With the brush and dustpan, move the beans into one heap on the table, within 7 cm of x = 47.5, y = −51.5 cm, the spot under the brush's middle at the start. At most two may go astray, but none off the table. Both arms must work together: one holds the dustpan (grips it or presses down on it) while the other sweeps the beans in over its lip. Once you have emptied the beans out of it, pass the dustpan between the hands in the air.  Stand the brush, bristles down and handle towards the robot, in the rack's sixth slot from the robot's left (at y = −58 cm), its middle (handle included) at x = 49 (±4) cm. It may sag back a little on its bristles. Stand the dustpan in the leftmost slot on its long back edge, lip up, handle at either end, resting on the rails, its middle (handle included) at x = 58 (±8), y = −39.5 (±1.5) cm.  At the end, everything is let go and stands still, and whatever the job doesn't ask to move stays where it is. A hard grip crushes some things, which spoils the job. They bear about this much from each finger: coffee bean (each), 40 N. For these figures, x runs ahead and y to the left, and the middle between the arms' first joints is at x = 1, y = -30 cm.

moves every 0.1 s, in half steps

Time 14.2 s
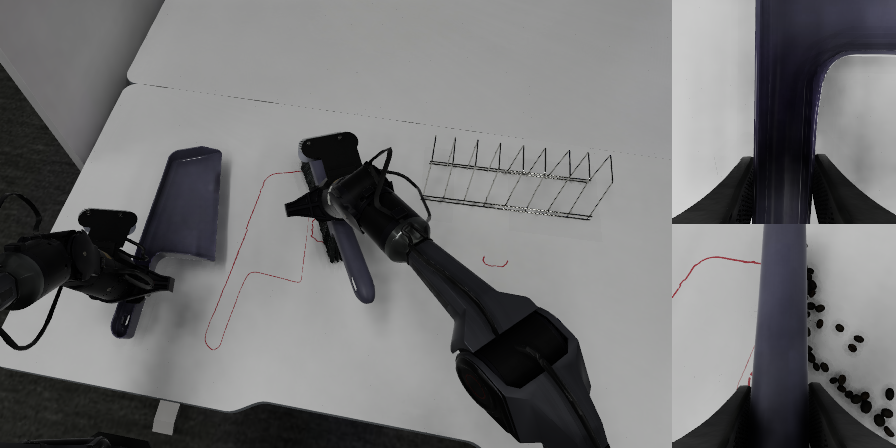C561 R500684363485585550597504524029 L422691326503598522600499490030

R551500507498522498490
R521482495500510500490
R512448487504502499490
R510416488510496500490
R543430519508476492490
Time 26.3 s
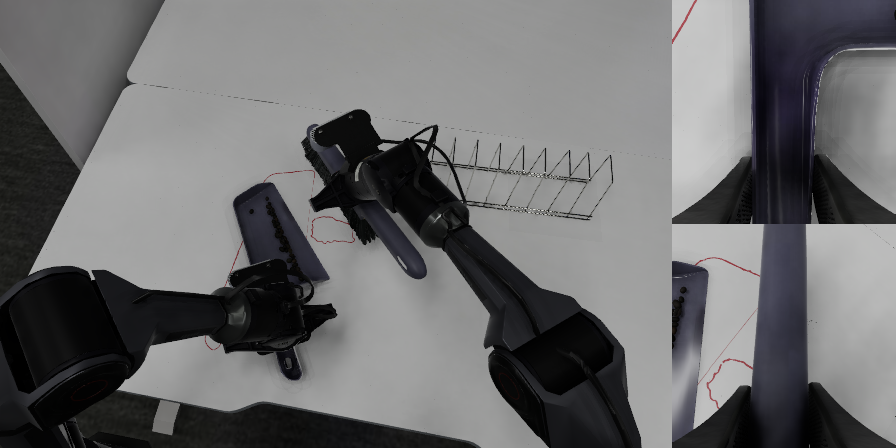C561 R506673363480584550587492548029 L478703311493598520595501532031

R498498498
hold
hold
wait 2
R518490498500506502490 L500500500500500500490
R538480494500510502490
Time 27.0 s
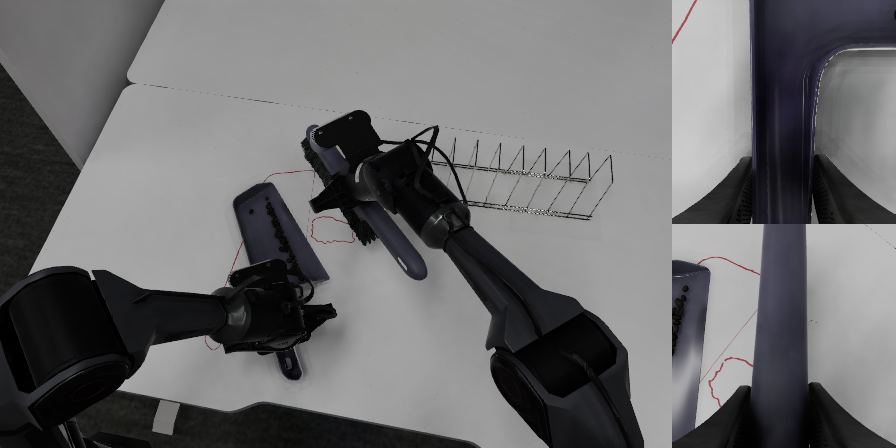C561 R506672362479584550587493548029 L478703311493598520595501533030

R576458490501520504490 L498478498502500491490
R608442490501528504490 L495458495505502485490
R640428492501536504490 L474432473494516475490
R654424491503540503490 L457416454481530469490
R663434485501542504490 L444410443470542468490
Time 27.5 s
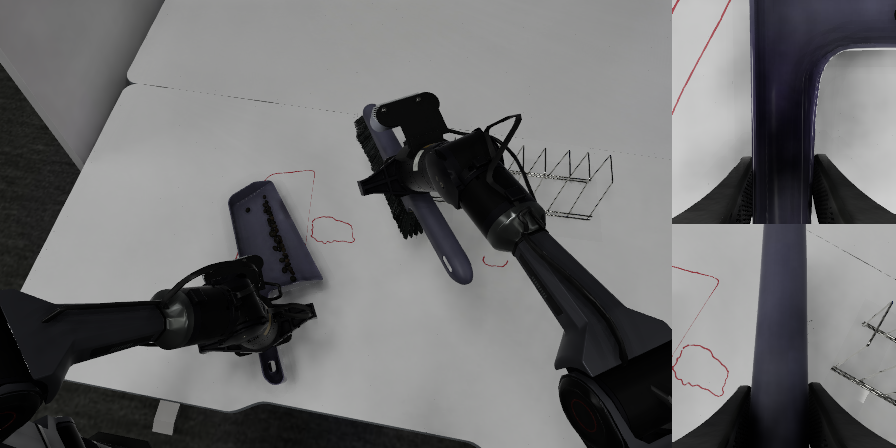C561 R527658360486582555595496531029 L472692307507599515596489525030

R666446480498544502490 L441412435466548468490
R670464481498544502490 L438416434464550469490
R674476480497544503490 L438418434462552467490
R676492480497546503490 L451432445469546470490
R676502480499546504490 L466444456476538475490
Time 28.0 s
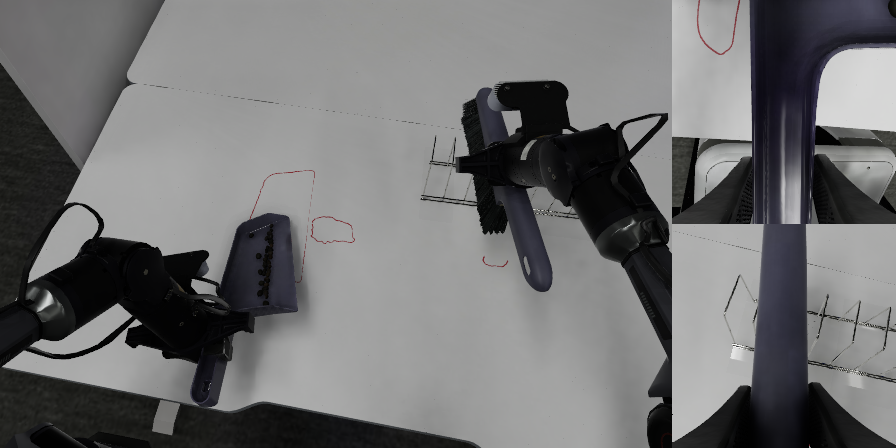C561 R558650357499581558600498504029 L459678296525596487597476504030

R664510482499544504490 L487462478490526482490
R653512487501540504490 L499476494497514488490
R608520499493528504490 L506484501502506491490
R569528507485518505490 L509486502503504493490
R533524509487508505490 L509486502503504493490
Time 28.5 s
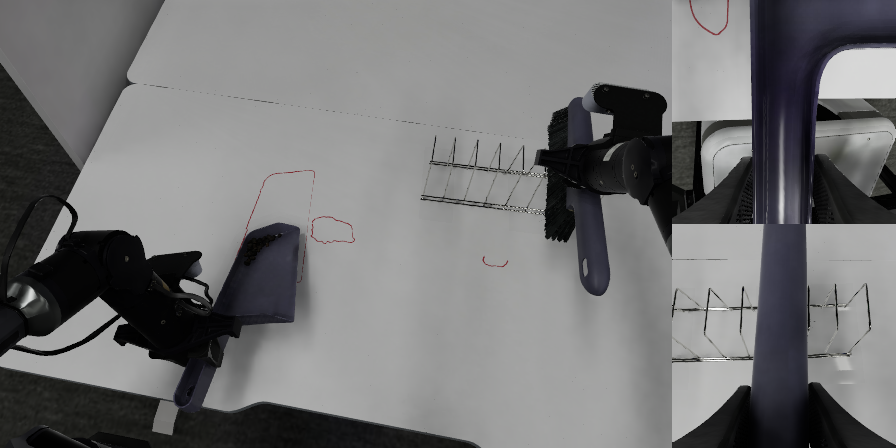C561 R585651355511583555598501479029 L457675294529594479595470497030

R511522506488504503490 L507488503503504495490
R506516501492502500490 L507490503
R504512501 L504494501
R506510501
R506512501
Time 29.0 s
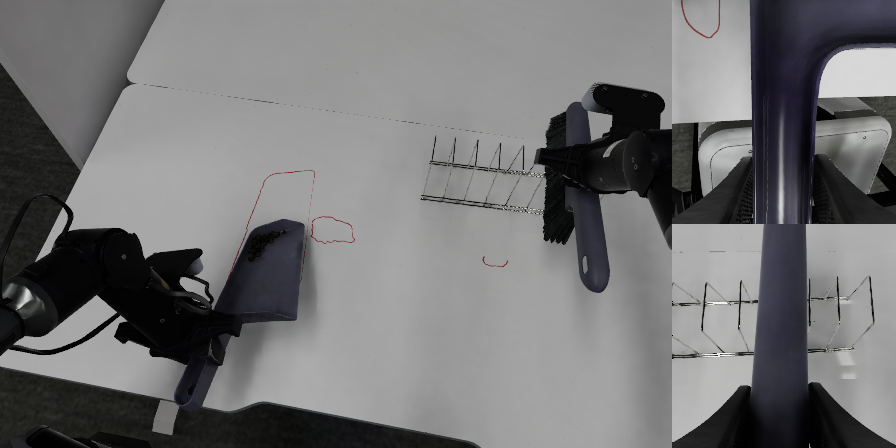C561 R586653355510585552598502479029 L458674294530593480595468495030

R506510501
R504506501
R504502501
hold
hold
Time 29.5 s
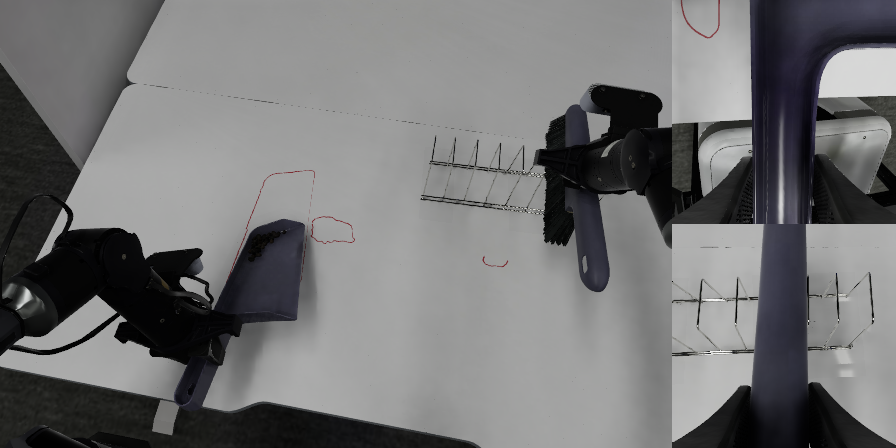C561 R586654355510586551598501479029 L458674294530593480595468495030

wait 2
R500512500 L512508518504510499490
R500526500 L526516535508522500490
R500536500 L546530561515540503490
R502544500 L561540583519552504490
R506536499 L571546599525560503490
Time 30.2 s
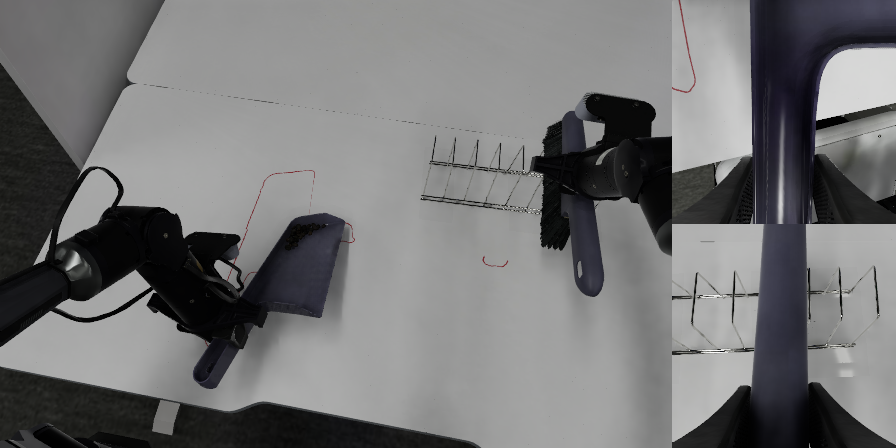C561 R586658355511585551598501479029 L466677303526594479591469472030

R512528497500498500490 L576548604527562502490
R517526494 L581546607528564504490
R519526494 L583544609526564505490
R517526492496496501490 L588542612526564505490
R515524493 L592540613526562505490
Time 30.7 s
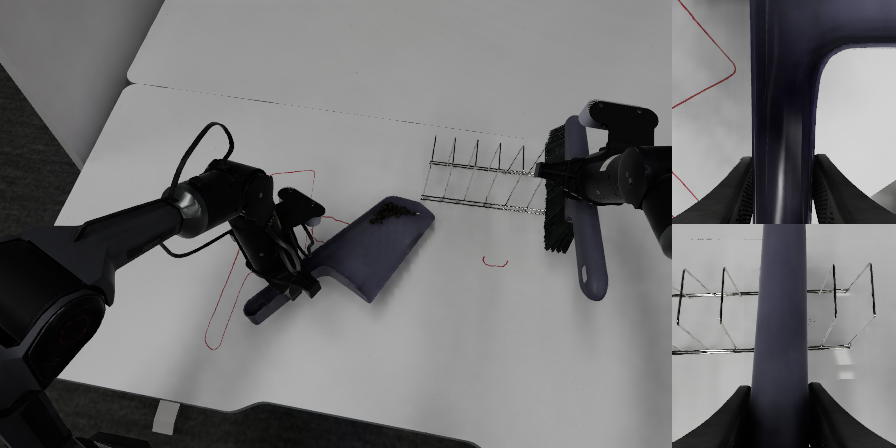C561 R588661355510585551598501480029 L484686326517598486569478431030

R509524494 L591536605524560505490
R501528496 L589532597522558505490
R498530498 L567526571515546505490
R492530500500502500490 L550522552511536506490
R494522499 L524514527505520505490
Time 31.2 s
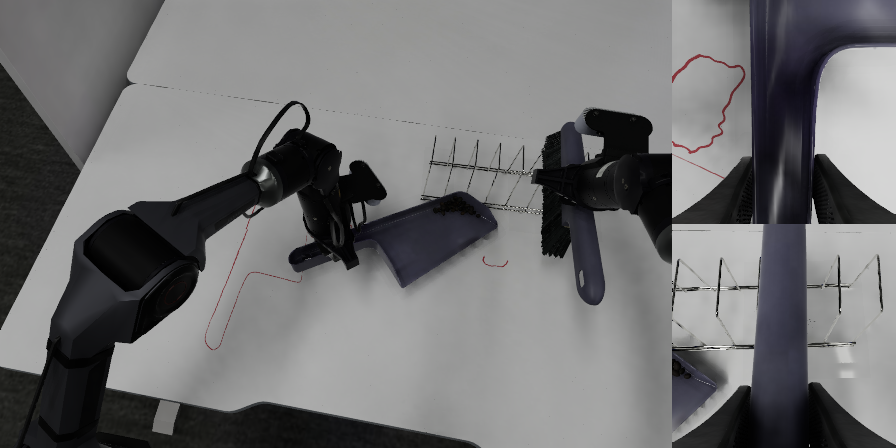C561 R588664355510586551598501480029 L499691344513599494544489411030

R496514499 L508510510503510503490
R498510498 L500506500
R498508498 L500506498
R500508498 L500506498
R500508498 L500506498
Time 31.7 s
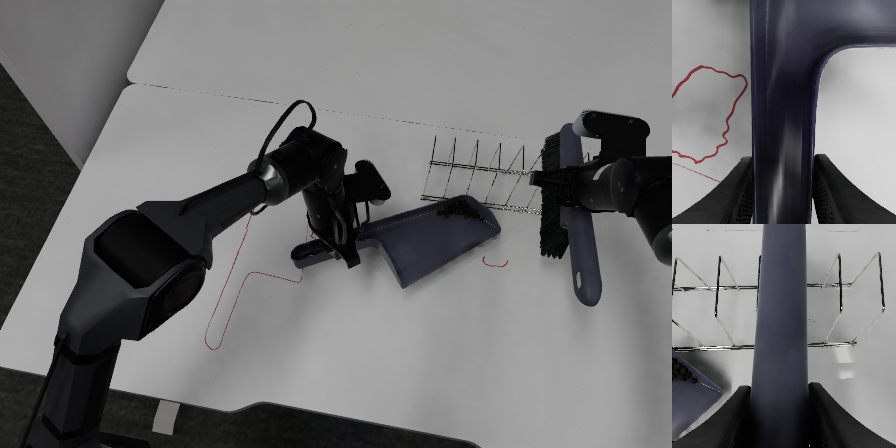C561 R588665355510585551598501480029 L500692345512599494540489409030

R500506498 L500506498
R498504498 L500504498
hold
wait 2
R500518498 L502492500508500507490
R500534500 L504480499517502513490
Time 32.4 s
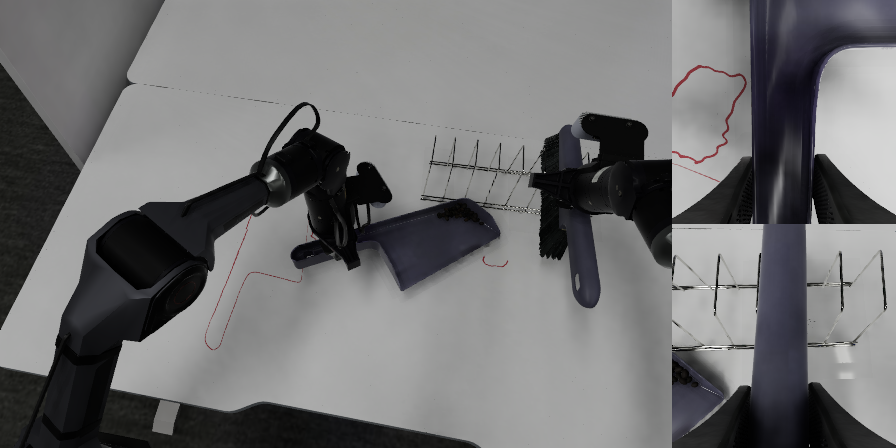C561 R588666355510585551598500480029 L500692345510599494539491408030

R500552500 L508470498526504517490
R500566502497502503490 L510456498533504519490
R498572502 L510456500533502517490
R498572502 L509460502530500514490
R498562500 L505468503523500509490
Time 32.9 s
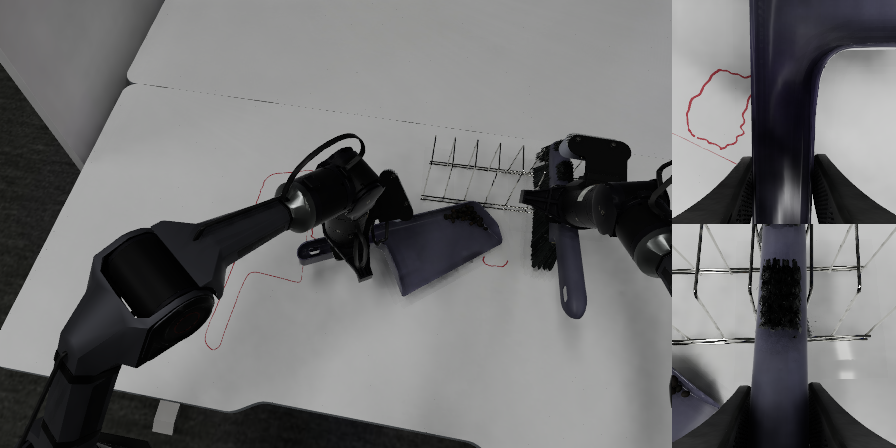C561 R588677355510585552598500480029 L503686343496599514534515407030

R498558500 L501476504516498507490
R498552498 L498480502511498504490
R497546497495502503490 L498482502511496502490
R499542494492500502490 L498482500509496502490
R498540492490500502490 L500482500509498502490
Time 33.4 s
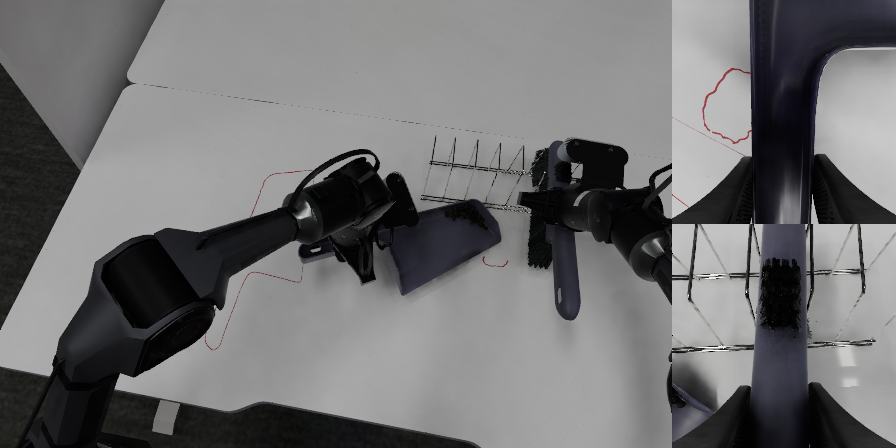C561 R589679357510584554598501479029 L503685343492597521532522408030

R498538490490500502490 L500484500509498502490
R497536488490500500490 L498484500509498502490
R497532488492500500490 L498482500509496502490
R497528488492500502490 L498484500509498502490
R497526488492500502527 L498484500509498502490
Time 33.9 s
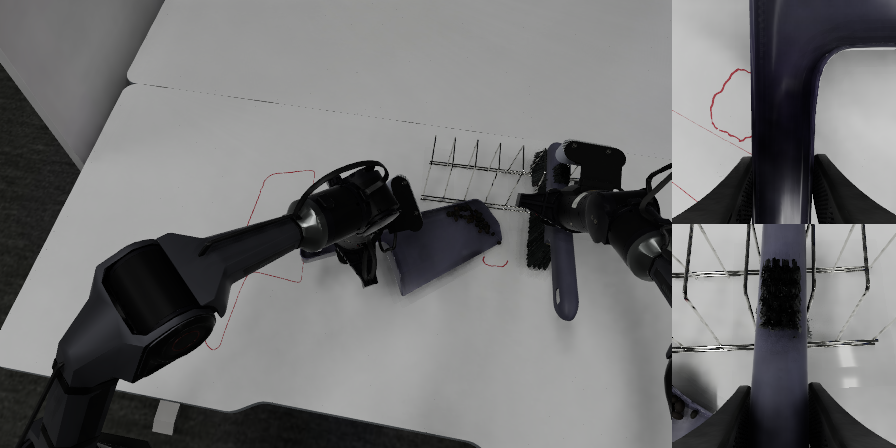C561 R589681357510584554598501479032 L503683343490596525530527409030

R497524488492500502527 L498482500509498502490
R498518490492500502522 L500482500509498502490
R500488500 L500484500509496502490
R500452500506500499500 L498484500509496502490
R499432494508498498500 L498484500509496502490
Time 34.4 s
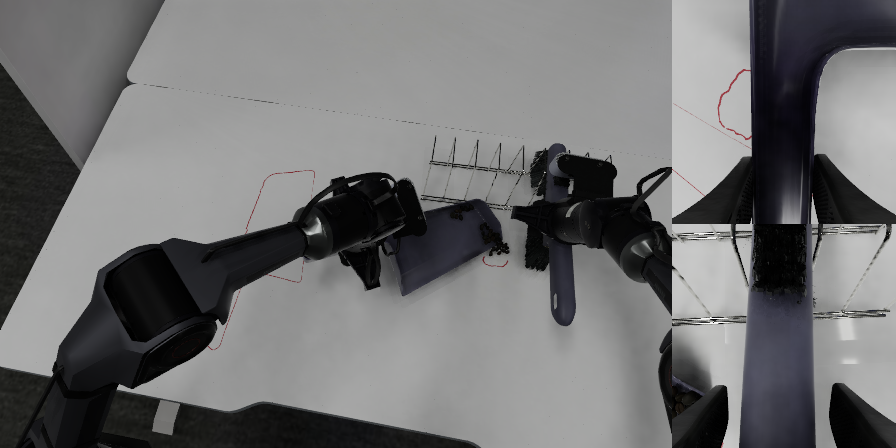C561 R588686353510588547598501478055 L504682342488595530529532410030

R496400480508498498500 L498484500509498502490
R493378469506498499500 L498484500509498502490
R491390467 L498482498511498502490
R492408473 L498482498511498504490
R496438491506498499500 L499482496515498505490
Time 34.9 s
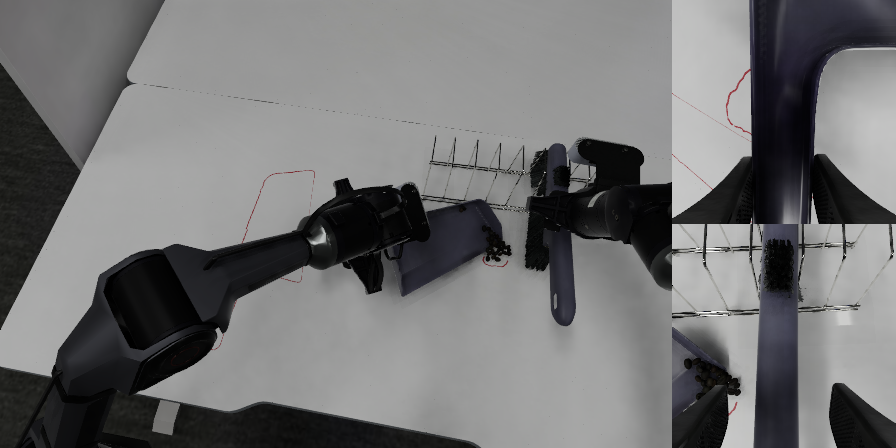C561 R587671347510588547598501478055 L505681342486593534527537411030

R498456500506498499500 L500482492519498504490
R497466507508498498500 L499482488528498504490
R498470509508500498500 L499484486534498505490
R498468511508500500500 L501486487533498503490
R498468511508500500500 L504488489531500503490
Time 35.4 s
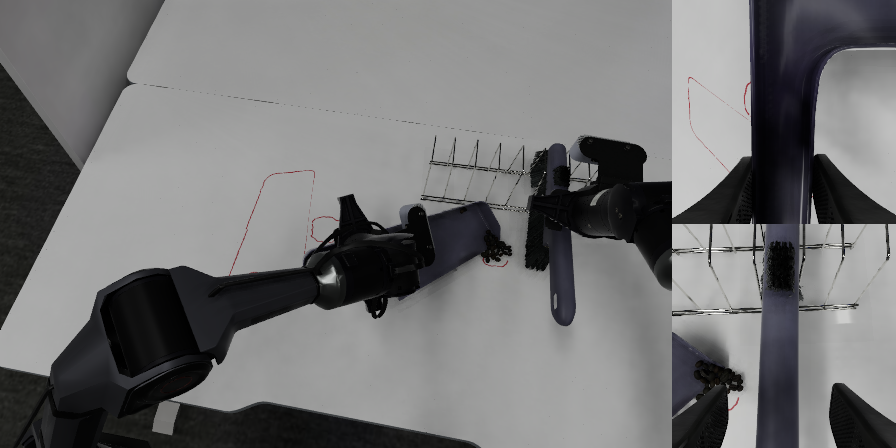C561 R587668347510587548598501479055 L505680338481584551523554419030

R500474508508500498500 L503488497522498499490
R499484504 L502488502514498497490
R498494502 L501490506507498496490
L499490506505498495490
L501490506503498495490
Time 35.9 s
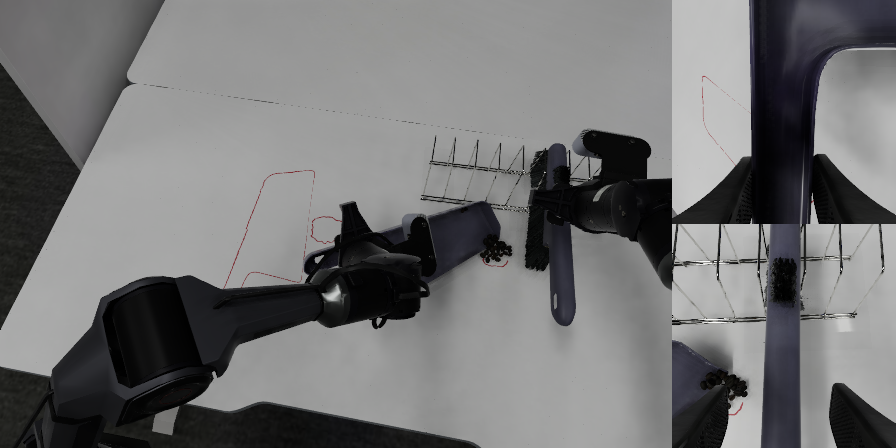C561 R587666347510586550598501479055 L505679337480580556522559423030

L501490506
L501492506
L501494504
L501496504
hold
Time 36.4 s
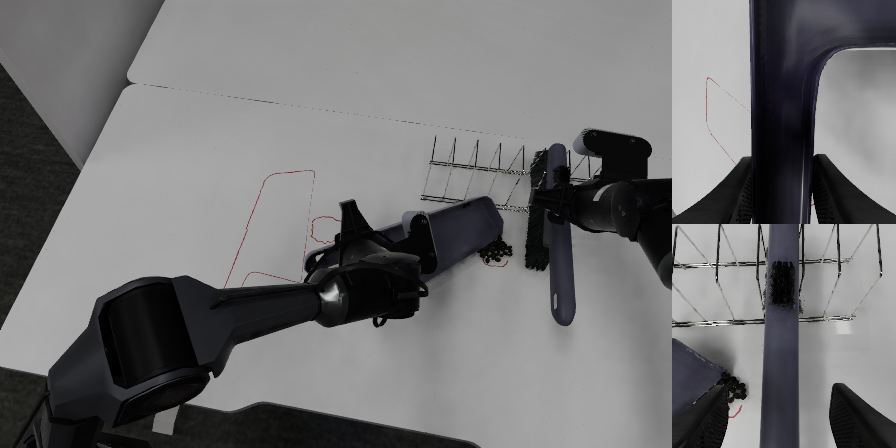C561 R587665348510586550598501479055 L505678337482580557524560424030

hold
hold
hold
hold
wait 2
L503494505505504503490
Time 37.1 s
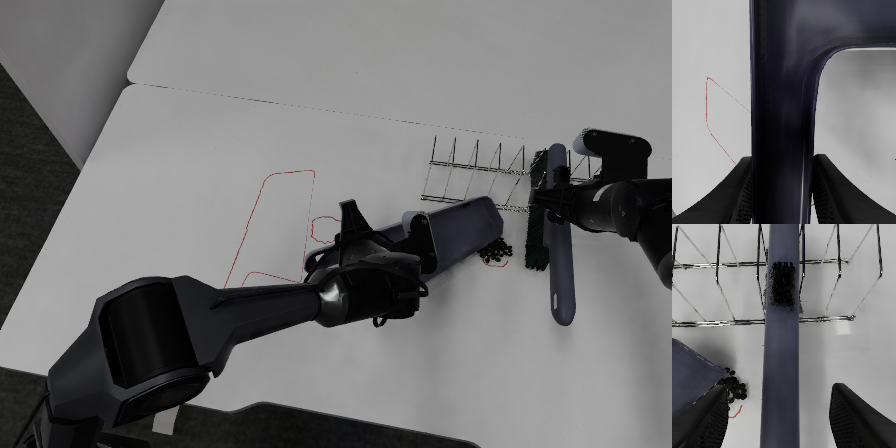C561 R587665348510586550598501479055 L505678337482580557524560424030

L505488511508508507490
L505484515512512510490
L508480517513514513490
L512480516513516513490
L515482513514516515490
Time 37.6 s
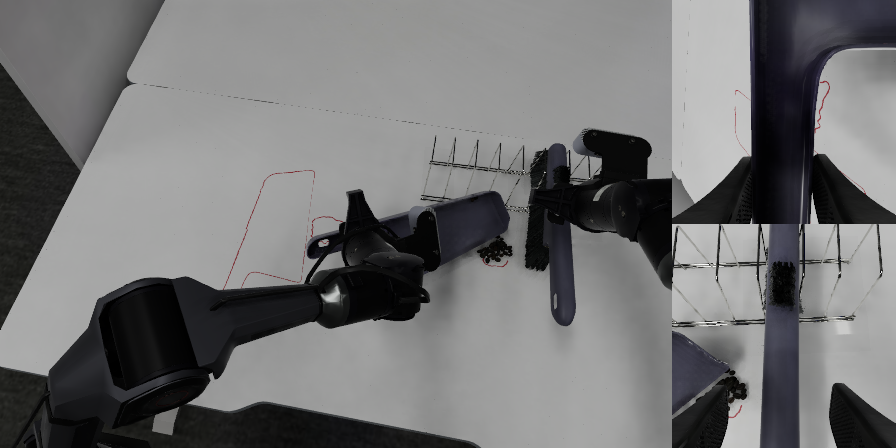C561 R587665348510586550598501479055 L507674341483574565516567427030

L513484513514516515490
L511484512514514517490
L509484512514514517490
L509484512514514517490
L510484510514514517490
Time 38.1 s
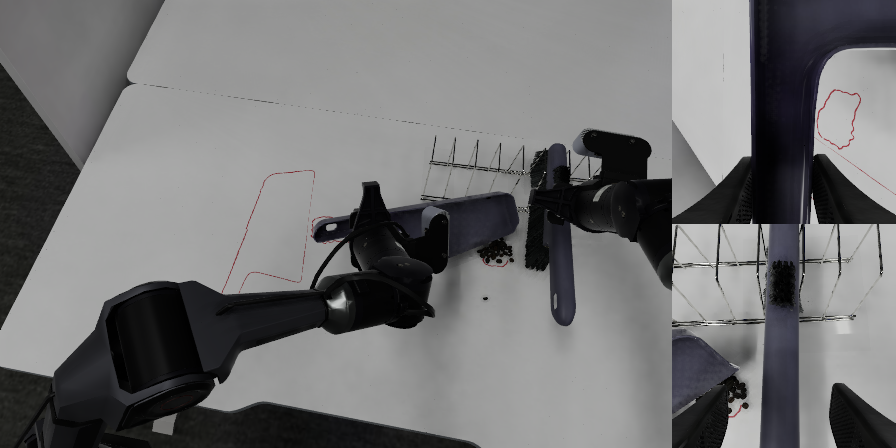C561 R587666348510586550598501479055 L510670344485566573503574433030

L510482510514514517490
L510484510512512518490
L510484508512510518490
L505492505509506512490
L500498500504502509490
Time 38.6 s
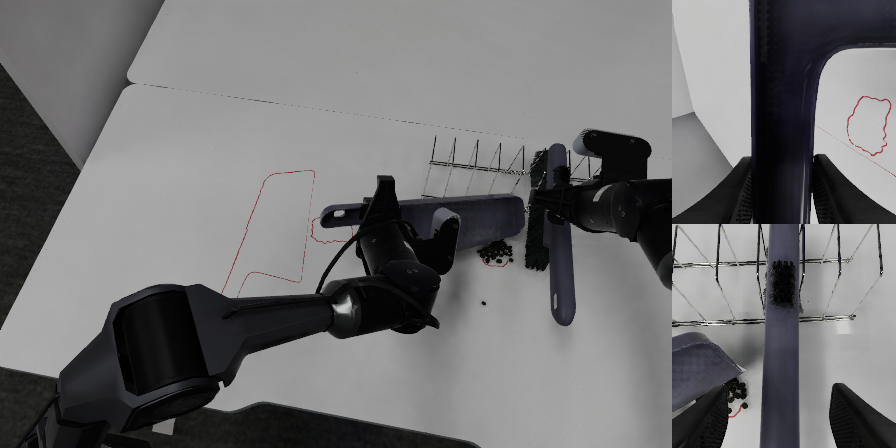C561 R587666348510586550598501479055 L512667347487560579493579439030

L498502498502500508490
L495504497501500506490
L495506497501500506490
L495506497501500506490
L495506497
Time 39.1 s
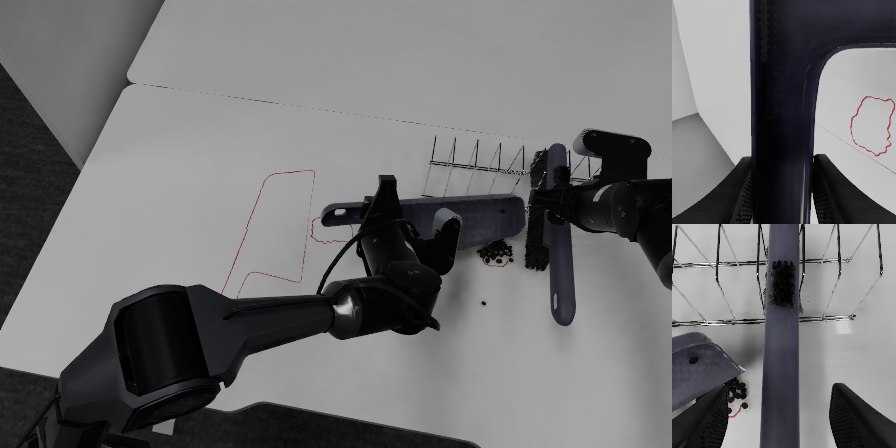C561 R587666348510586550598501479055 L513666347487559580491580440030

L495506497
L495504497
L498502498
hold
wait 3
L493494508489498496490
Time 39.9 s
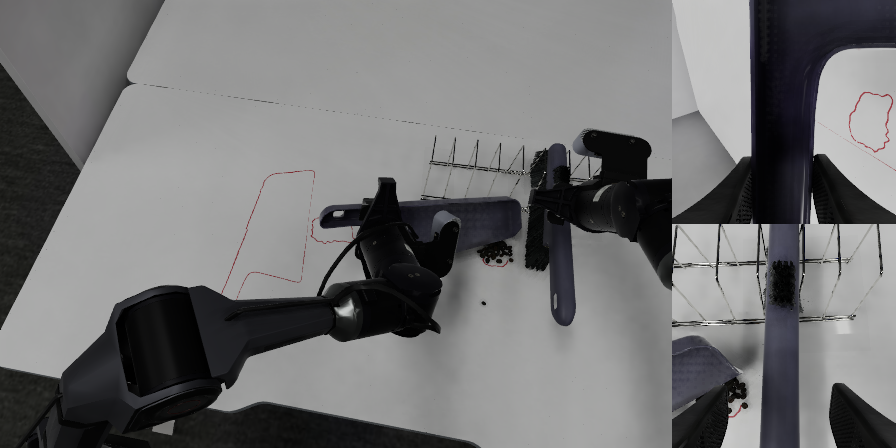C561 R587666348510586550598501479055 L512667346486559580490579440030

L487488513478498493490
L475480526457494481490
L467470536442488470490
L471472535435480455490
L477480528435476447490
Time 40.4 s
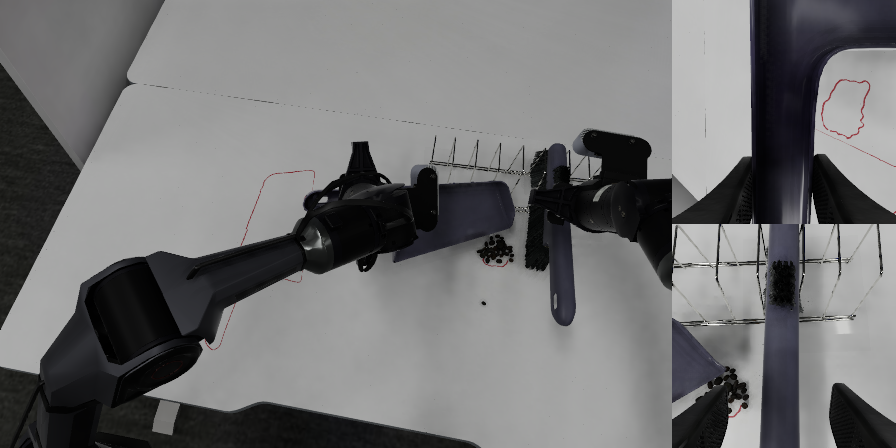C561 R587666348510586550598501479055 L506665351488580559503559420030

L490494512440466442490
L502502502444460439490
R490484510503500505475 L513508495447456438490
R478470523506502511475 L527512492449454435490
R460442544513504522487 L532508489449452435490
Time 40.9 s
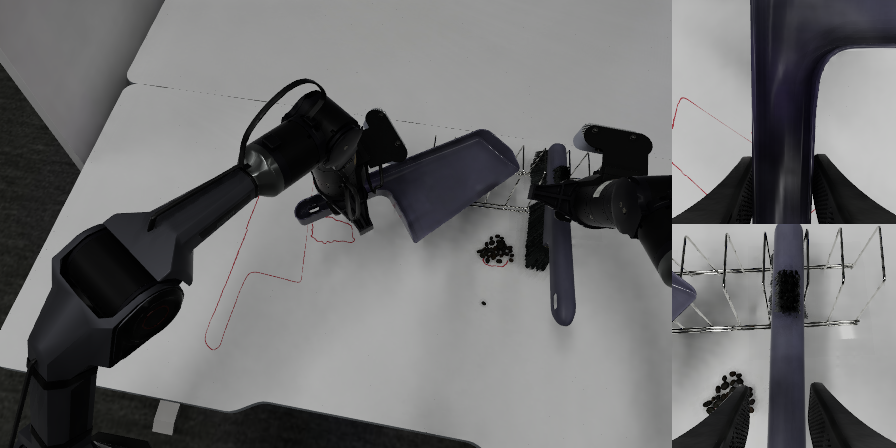C561 R585663350508585552597504478031 L503667352513597518547510413030

R443424558517504529500 L541502489451448435490
R434418564518504533500 L549494489451448435490
R430420565516506535500 L556490492453446435490
R430422565516506535500 L562484493453446435490
R430422565514506536500 L567478496453444435490
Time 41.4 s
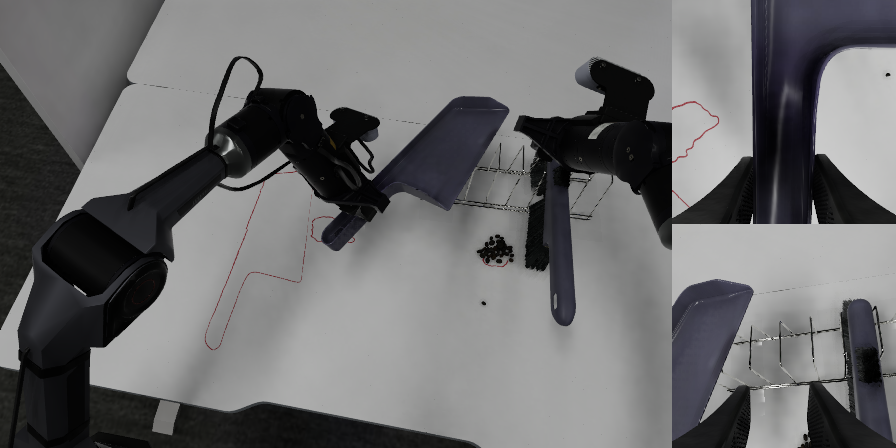C561 R573644363493576565593528477031 L510669348547588495569459441030

R430422565516506535500 L569466499453444435490
R428422565516506537500 L572456503453444435490
R421456560514506534500 L571448507458446438490
R414488556511504530500 L568444510462448441490
R429524538506502519500 L552446515471458453490
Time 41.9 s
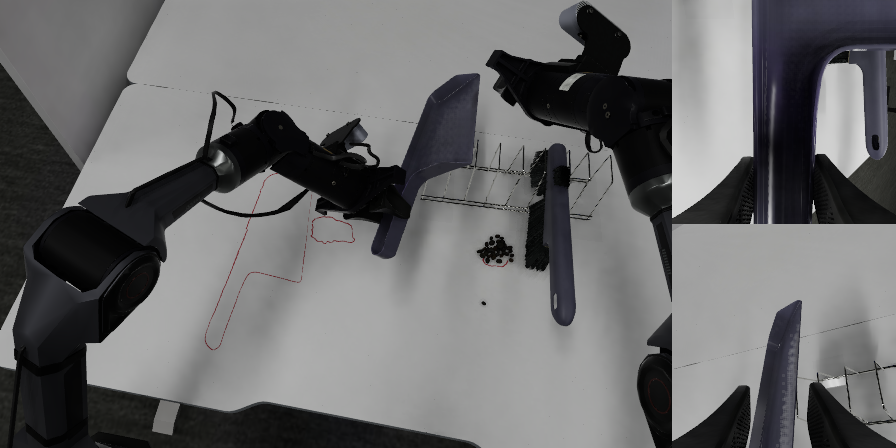C561 R557633376481565573584550477031 L523666344578562492561422487030

R446540524503500512500 L539448518482468465490
R474530514 L524458517495480479490
R490520508 L514468515501488487490
R497512507 L507474513504494491490
R499510504 L505478513505494493490
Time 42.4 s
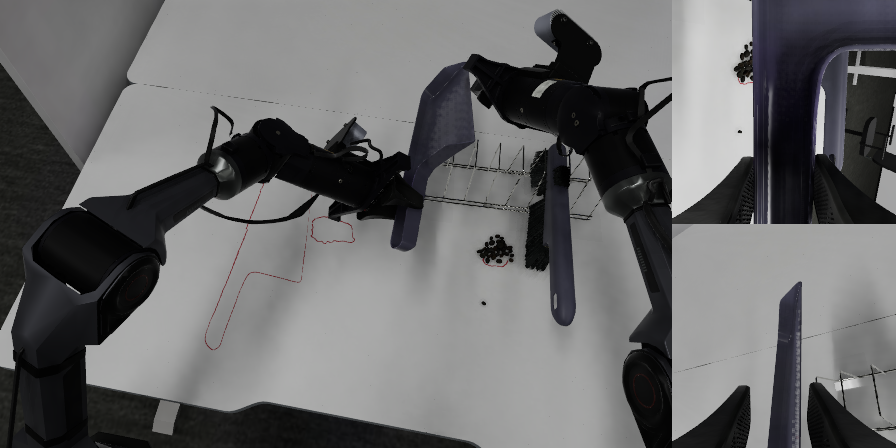C561 R552636377479564574582552478031 L527663345584554496554416498030

R499510504 L505478513505494493490
R499510504 L503478514505496495490
R498508502 L502482510505496495490
R500506502 L502486508505498497490
L502490508
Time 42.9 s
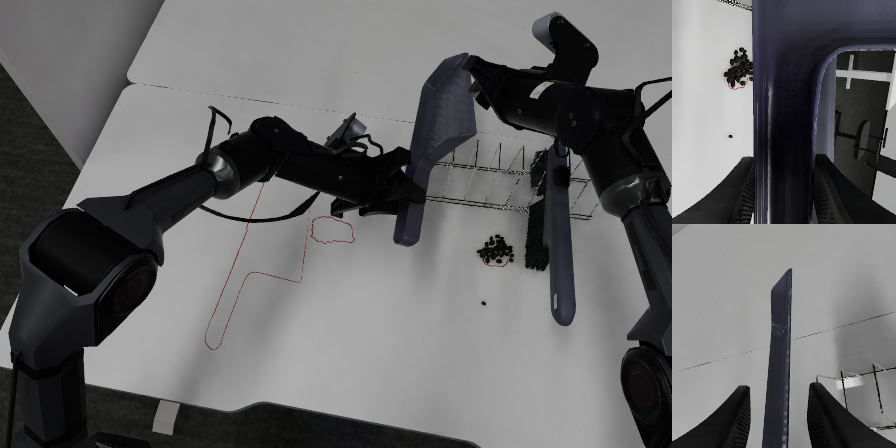C561 R552637378479564574582553478031 L528660346586552499552414498030

L499496504
hold
hold
hold
R490518500500502498500
R480536502
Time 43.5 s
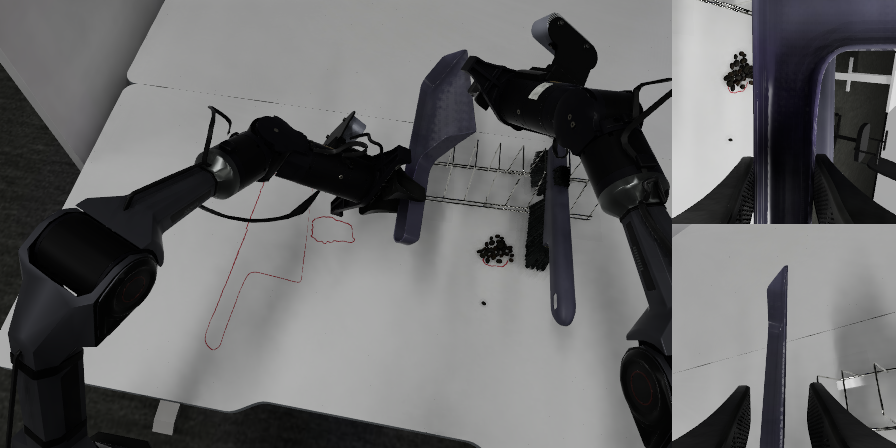C561 R552639378479564574582553477031 L528660347586552499552414497030

R472548502
R470552503
R480534500499500496469
R490516500500500498469
R498502500500500498484
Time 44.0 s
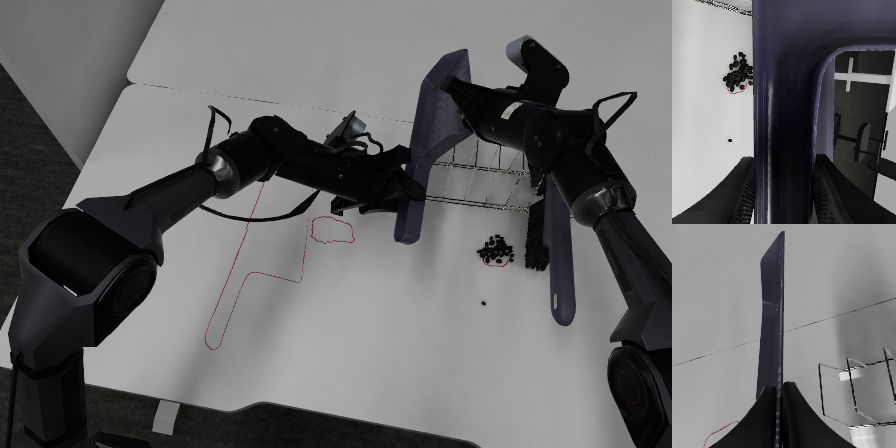C561 R547646378480565573582553476003 L528660347586552500552414497030

hold
hold
hold
hold
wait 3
L500502500500500500526
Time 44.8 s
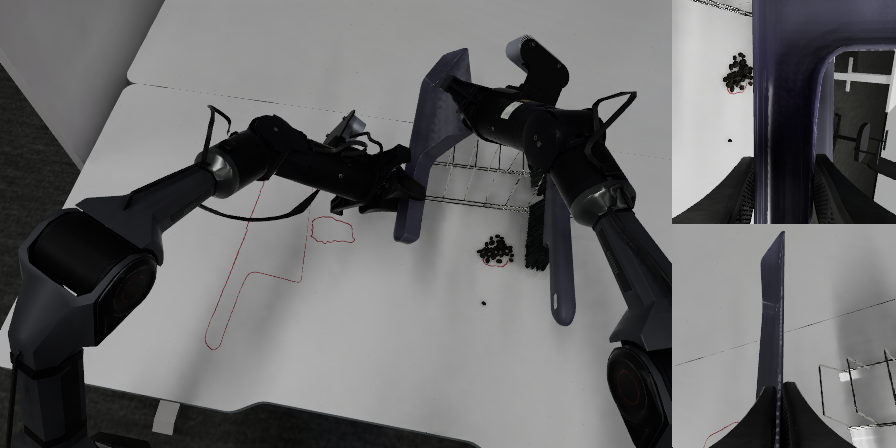C561 R547646378480565574582552476003 L527660347586551500551414497034

L500502498498500500526
L500502498498500500517
R498492500
R498490500 L500504498
R498490500 L500504498
R498490500 L500504498
R498490500
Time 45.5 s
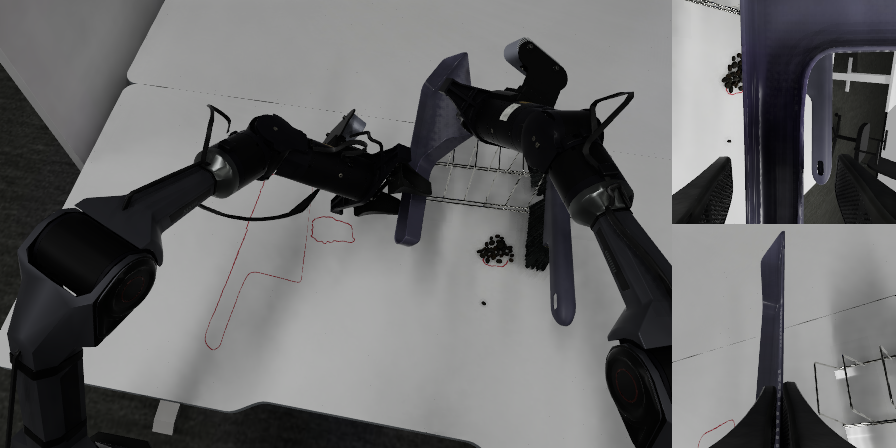C561 R547648378480566573582551476003 L528659347586551500551414497055

R500492500
R500492500 L479490498
R500494500 L457478499
R500494500 L426460498
R500494500 L400446500
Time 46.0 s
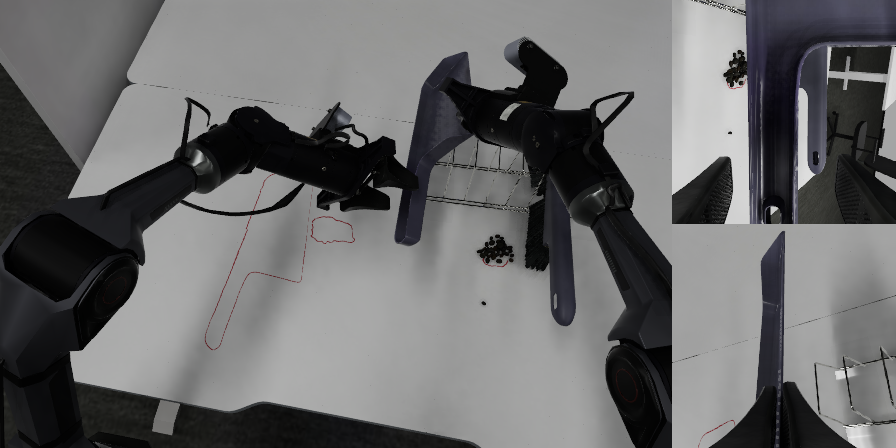C561 R547647378480566573582551476003 L520654347586551499551414497055

R501498504502500491498 L407454498
R502500510502500481498 L425464496
R503506516499500467498 L458484495
R506520519495500458498 L482498492
R508536519492500453498 L496506491
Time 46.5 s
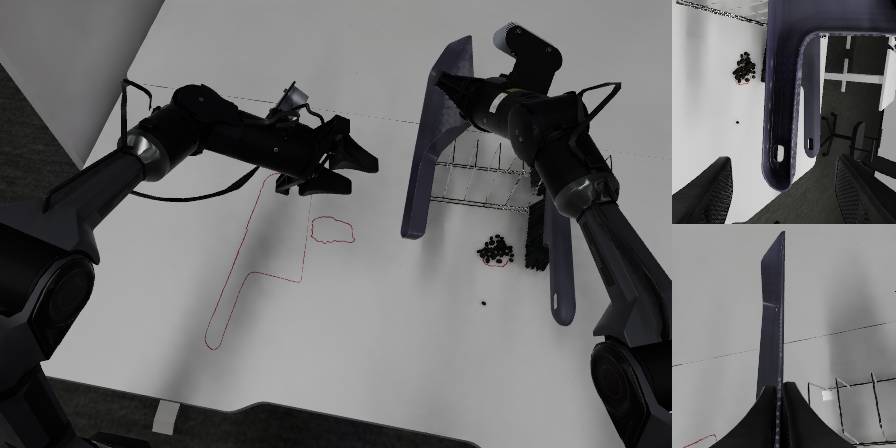C561 R547644381489565575589541478003 L509647348586550500550414497055

R510544518489502451498 L498506492
R510542518491502451498 L499506494
R510540518491502451498 L499506494
R511536514493502459498 L499504496
R511532512492502465498
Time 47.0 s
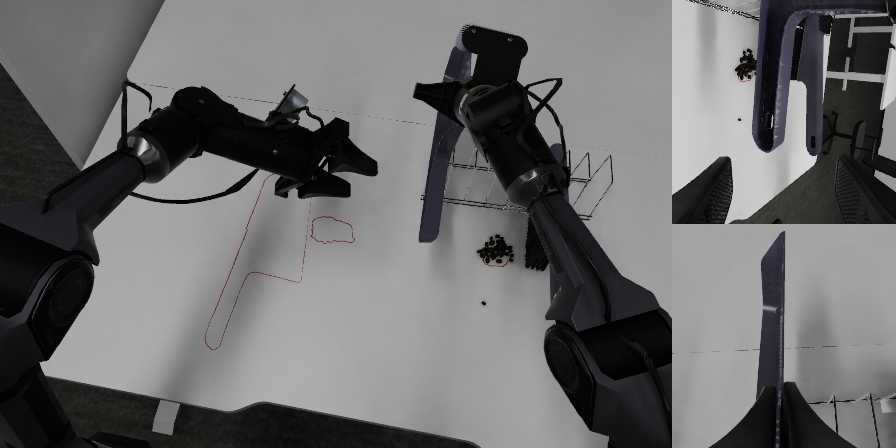C561 R548649385510567573597508479003 L508648348586551499551414498055

R510528506495502477498
R509522502495502487498
R506520499496502493498
R506520499495502495498
R506520499495502495498
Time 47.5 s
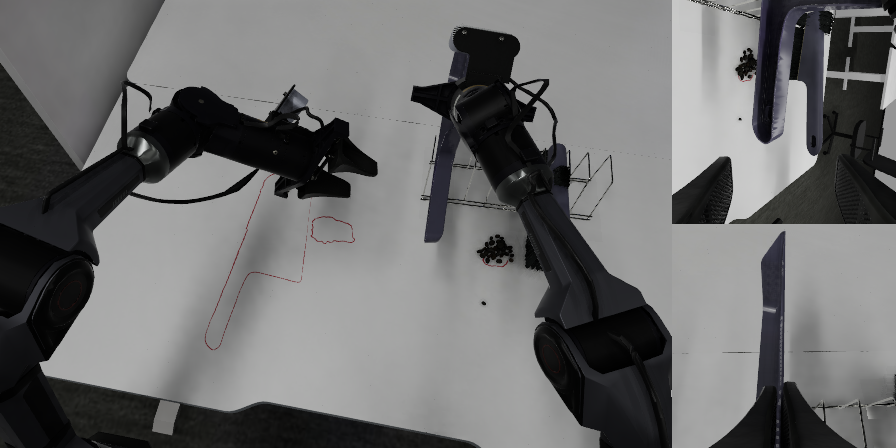C561 R549649386515567573598502479003 L508648347586551499551414498055

R504520499495502495498
R504518499
R502510500
hold
hold
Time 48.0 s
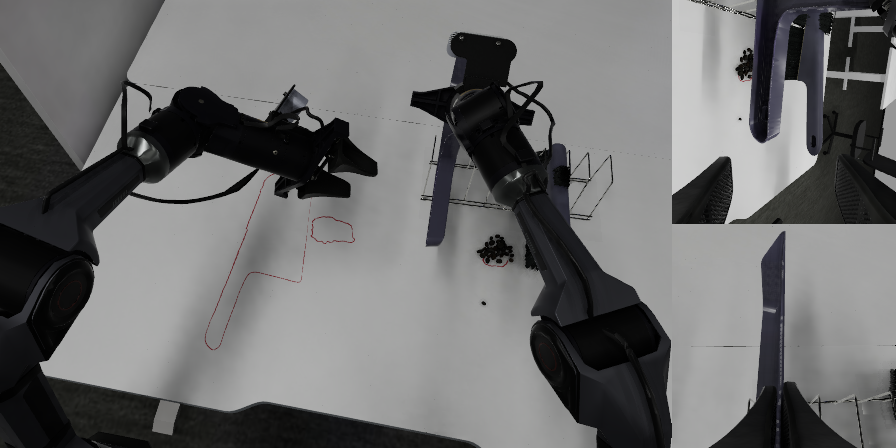C561 R549652386517568571598499478003 L508648347586551499551414498055

hold
hold
R500518500
R498534500498500502498
R498550502
R497556503
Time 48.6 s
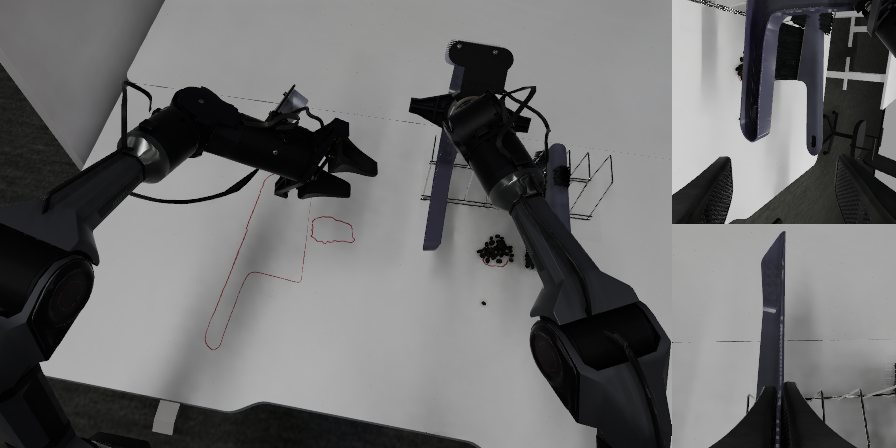C561 R549655385517569571597500477003 L508648347586551499551414498055

R499566504
R501576504
R501582504
R501584504
R500572502
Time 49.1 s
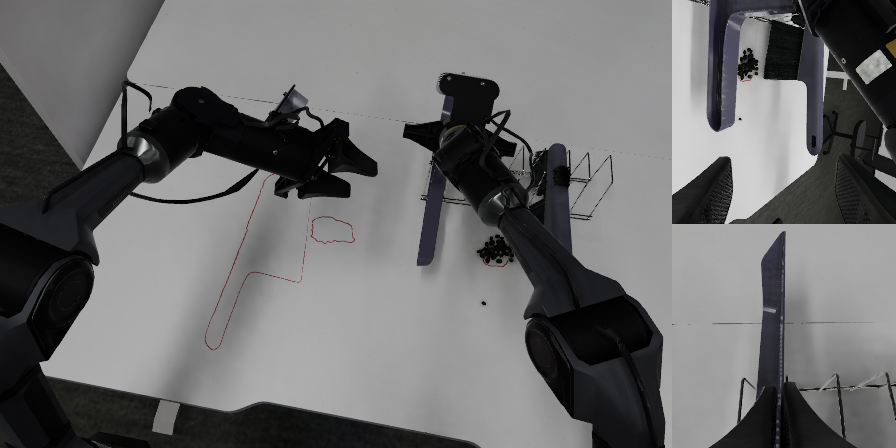C561 R549669386516569571597500477003 L508648347586551499551414498055

R502560502
R502536502
R502518502
R500508500500498500523
R500506500500498500523
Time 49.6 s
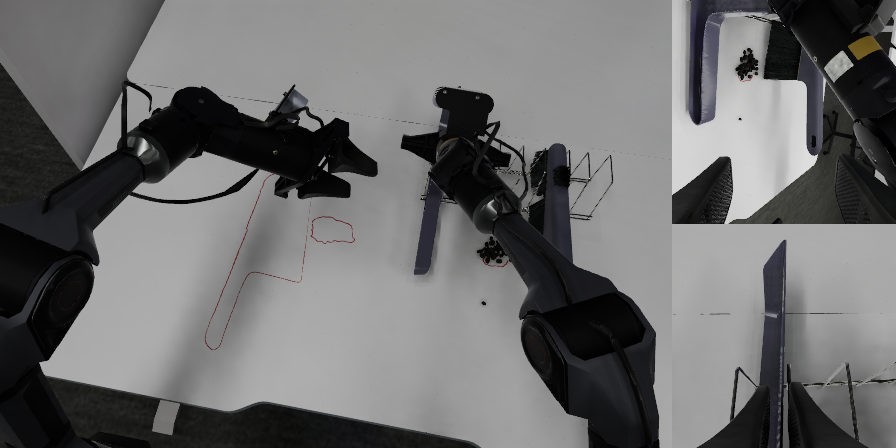C561 R549676386517568571597500478010 L508648347586551499551414498055

R502506498500498500515
R503508497
R503508495
R503502497
hold
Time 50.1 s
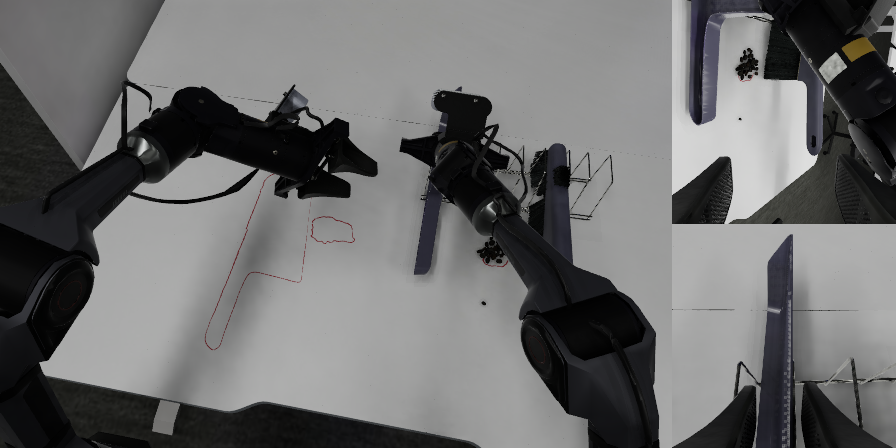C561 R548677385516568571598500479025 L508648347586551499551414498055

R502496502
R502496502
R501476496
R499454488
R497422478
R496402470
